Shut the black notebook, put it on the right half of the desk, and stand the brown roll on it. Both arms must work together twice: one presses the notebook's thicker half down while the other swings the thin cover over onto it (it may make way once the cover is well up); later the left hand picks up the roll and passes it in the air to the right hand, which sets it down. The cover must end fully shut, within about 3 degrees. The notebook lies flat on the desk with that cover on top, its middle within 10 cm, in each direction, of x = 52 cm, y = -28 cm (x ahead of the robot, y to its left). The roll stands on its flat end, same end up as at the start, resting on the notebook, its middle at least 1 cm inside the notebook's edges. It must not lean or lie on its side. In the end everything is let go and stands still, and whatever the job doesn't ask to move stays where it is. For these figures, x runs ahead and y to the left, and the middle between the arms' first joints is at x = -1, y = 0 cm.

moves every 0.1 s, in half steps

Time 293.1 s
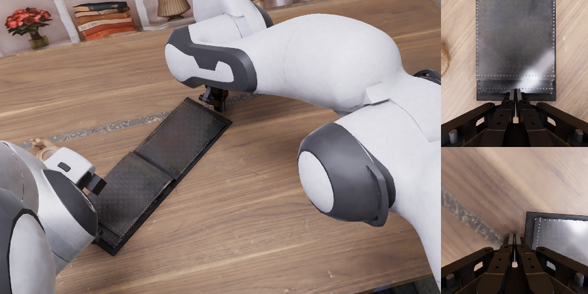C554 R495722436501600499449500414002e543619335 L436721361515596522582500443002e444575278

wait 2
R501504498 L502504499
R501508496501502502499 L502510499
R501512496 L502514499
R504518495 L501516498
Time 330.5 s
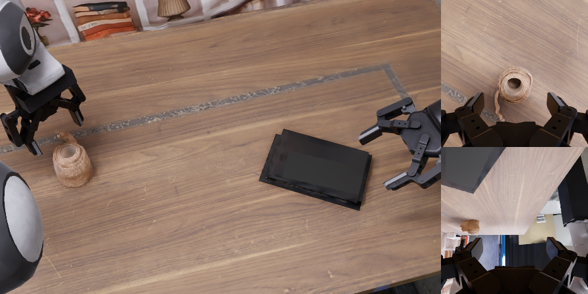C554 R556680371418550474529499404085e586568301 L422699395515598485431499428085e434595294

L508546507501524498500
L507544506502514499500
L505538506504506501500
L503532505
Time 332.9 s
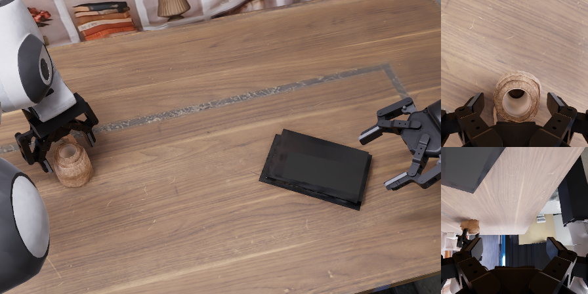C554 R556680371417550474529499404085e586568301 L424712394514598485425500434085e434600297

hold
L502504501
L501504502
L501502502
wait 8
L501502502501498498460
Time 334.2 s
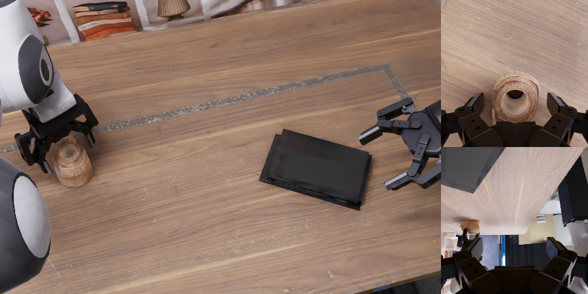C554 R556680371417550474529499404085e586568301 L424712394514598484425500434084e434600297

L501502502501498498460
L501502502501498498460
L501502502501500498460
L501502502501500498460
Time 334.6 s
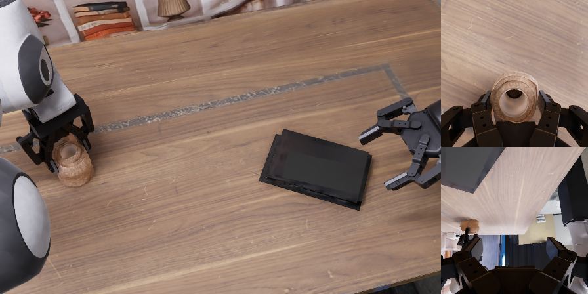C554 R556680371417550474529499404085e586568301 L424712394514598484425500434059e434600297

L501502502501500498460
L501502502501500498460
hold
hold
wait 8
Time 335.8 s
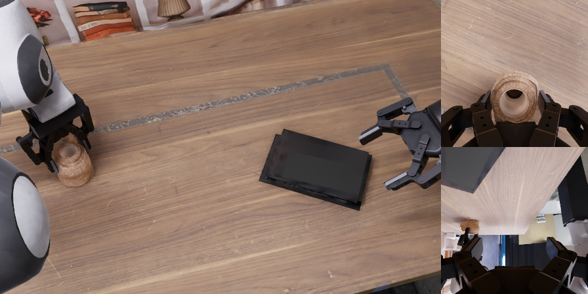C554 R556680371417550474529499404085e586568301 L424712394514598484425500434059e434599296

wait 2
L501476502
L501450502
L515426492500496500490
L530406476498492499490
L536406465496490501490
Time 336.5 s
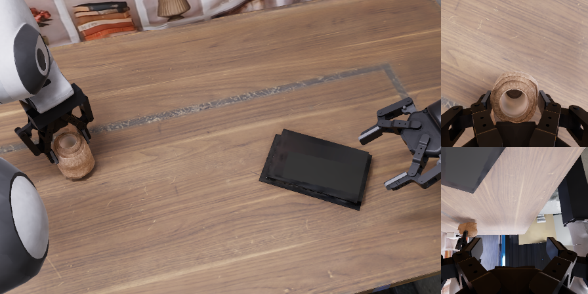C554 R556680371417550474529499404085e586568301 L425706397515598487426503433059e434597295

L547418447493474502490
L555436433493458502490
R475506499 L570452419493448502490
R453510496 L578462413495444503490
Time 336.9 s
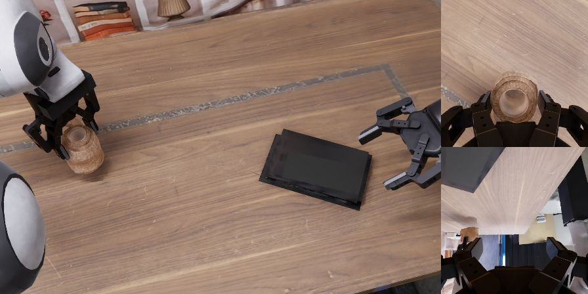C554 R555680371417550474529499404085e585568301 L432699393519597489439503421059e437590291

R425518494 L576468412494448505490
R409526492 L572470413494454505490
R403532490 L564470417496458505490
R403532488 L561472422496458505490
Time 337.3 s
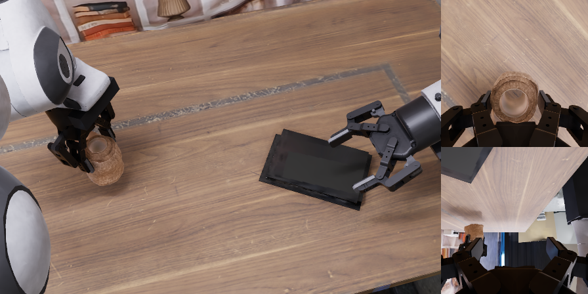C554 R542682370417548473530500405085e582568302 L443697386522597492458502409059e441581284

R405532488 L558472423496458505490
R409530490499504496500 L558472423496458505490
R411530490499506496500 L558472423498458506490
R411532490499506496500 L558472423498458506490
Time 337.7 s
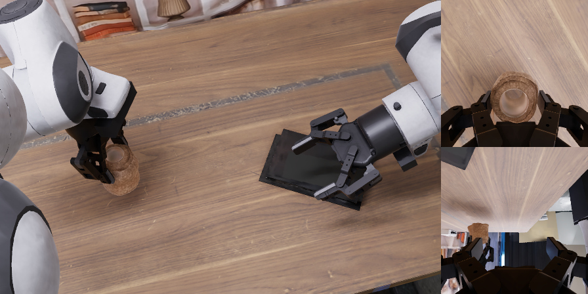C554 R527685369416548474530501405085e578568302 L451696380523597496477501403059e445576279

R411532490497504495500 L558474423499460504490
R409534490497504495500 L558474423499460504490
R408536493497504495500 L558474423499458504490
R407538495497504495500 L556474425497458503490
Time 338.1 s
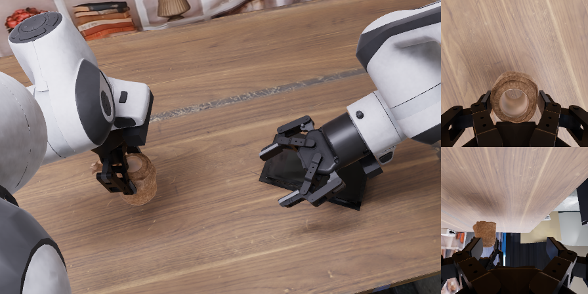C554 R513687367416549475530502405085e574568302 L460694374523597500496501400059e449571273

R411540497497504495500 L555474427497460503490
R420542497495504496500 L550476431499464504490
R432540498495504496500 L542478435499468504490
R443538502495504496500 L535480439499472504490
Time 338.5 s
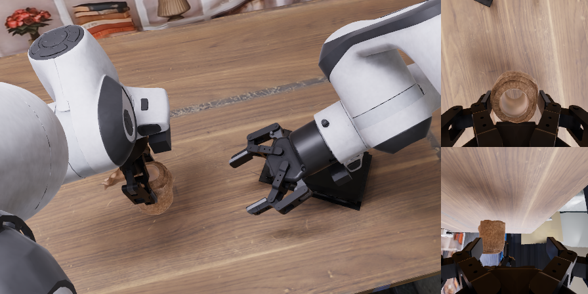C554 R501690365416549475530502404085e571569303 L467693369522597503512500401059e452568268

R452534507495504496500 L527482445499476504490
R466528511497504497500 L518482453499482502490
R469526514497504497500 L515484456499486502490
R471524514497504497500 L514484460499486502490
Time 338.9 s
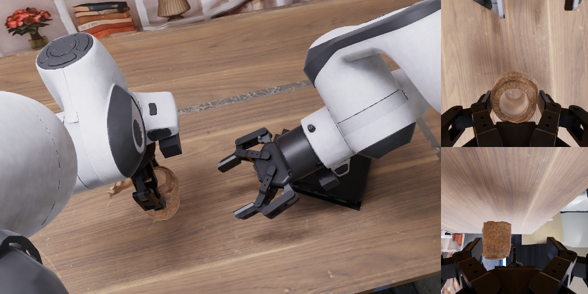C554 R497691364416549475529502404085e569569304 L469692366522597504519500402059e454566265

R471524514 L516484461499486502490
R469526512 L518484461499486502490
R467526511 L518484460499488502490
R467526511 L516486459499488504490
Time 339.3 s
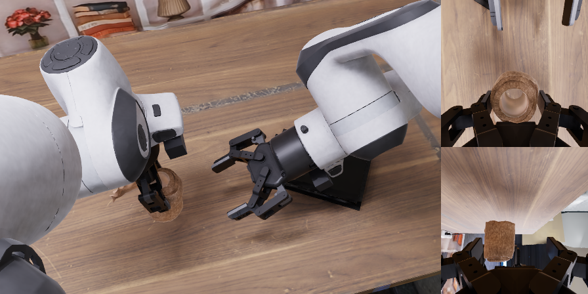C554 R494692364416549476529502404085e569570305 L471692365522597505523500403059e454566264

R471526512 L514486460499490504490
R480524513497504497500 L511486464499490504490
R483522514497504497500 L506486466501492502490
R487522515497504497500 L503486468501494502490
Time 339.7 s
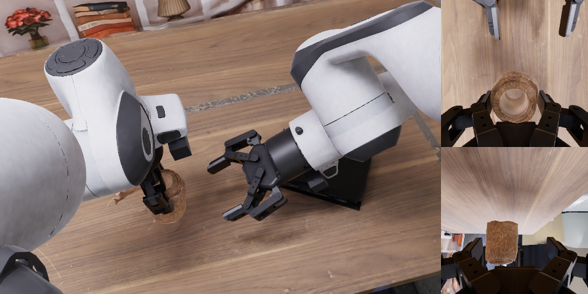C554 R493692364416549476529502404085e568570305 L472692364522597506525500403059e455565263

R488520513 L503488468
R488520513 L503488468
R488518511 L504488472
R491514508 L504488480
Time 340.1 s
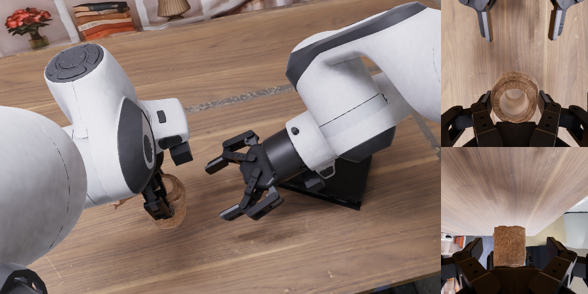C554 R492694365417550476528501404085e568571307 L473691361521598506526500404059e455564260

R496508505 L502492488
L499498498
R502496501 L497502503
R502494499 L498506506
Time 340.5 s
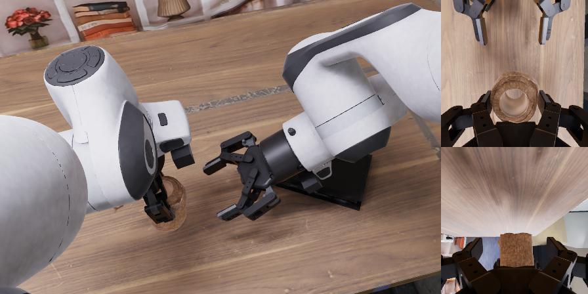C554 R491696365417550476528500404085e567572309 L473689359520598507527501404059e456563258

R502494499 L498506506
R502494499 L498506506
R502494499 L500506506
R503494497 L500506506
R503494497 L502506507
R503494497 L502504507
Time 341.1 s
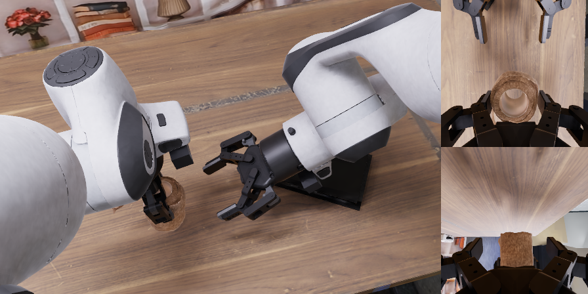C554 R491696366417550476528500404085e567572309 L472690359520598506527501404059e456563258

R503494497 L502502507
R503494497 L502500507
R503494497 L500498506
R503496497 L501498504
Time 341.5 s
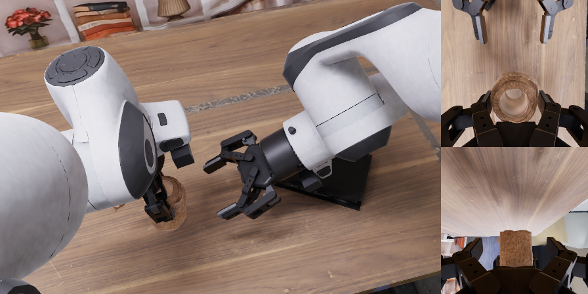C554 R491695366417550476527501404085e568572308 L473690360520598506527501404059e456563259

R504496495
R502498494
R502500494
R501500496
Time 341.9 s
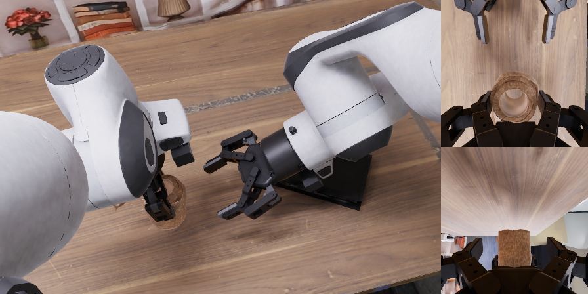C554 R491695365417550476527501404085e568572308 L473690361520598507527501404059e456563259

hold
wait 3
R482504497
R462508493
R441512489
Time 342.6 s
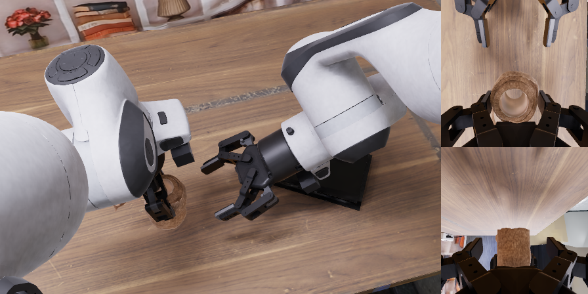C554 R489694365416549476527500404085e567572308 L473690361521598507527501404059e456563259

R431518486
R437522487
R443524489
R449524495
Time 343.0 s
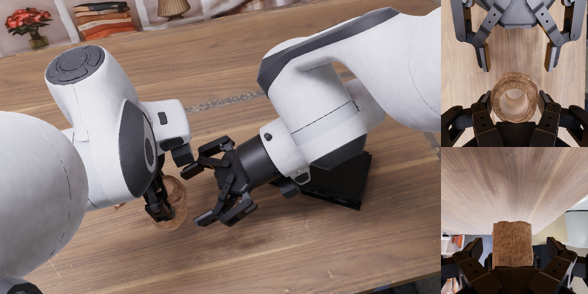C554 R481694361417550476528501404085e565571307 L473690360521598506527500404059e456563259

R456524500
R460524503
R463524504
R465524506
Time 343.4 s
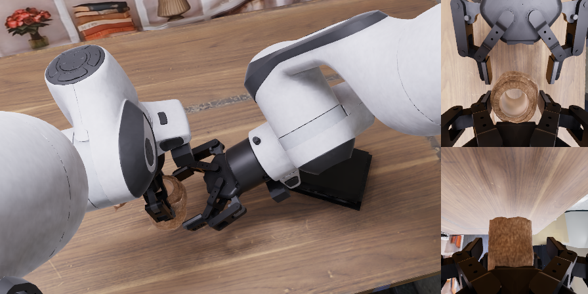C554 R477694360417550477528501404085e563571307 L473690360521598506527500404059e456563259

R470524510
R470524510
R467524511
R466524511
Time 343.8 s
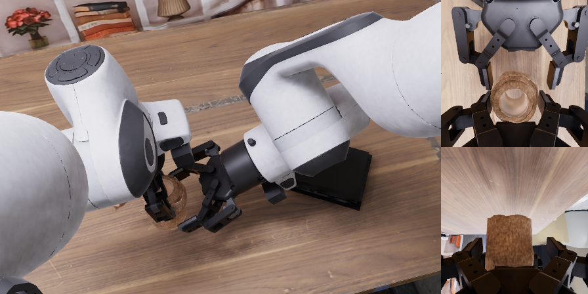C554 R475694359417550477528501404085e563571306 L473690360521598506527500404059e456563259

R469526512498500501460
R473526513498500501460
R477524514499500502460
R478524510498498501460
